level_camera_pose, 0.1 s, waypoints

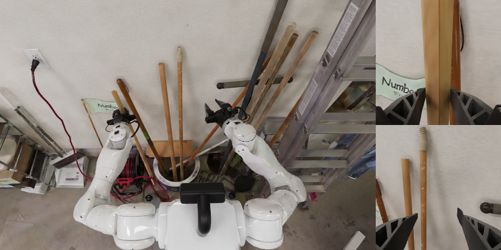R 110 822 617, -40 27 87, 91 6 40, 52. L -352 1007 721, -18 32 93, 97 -8 21, 28. Camera 1937, 0 85 53, 100 0 0
R528705404460527587591506540052 L412752430482532593597492521028

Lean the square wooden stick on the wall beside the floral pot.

R528705404460527587591507540052 L417725423488527596599493514000
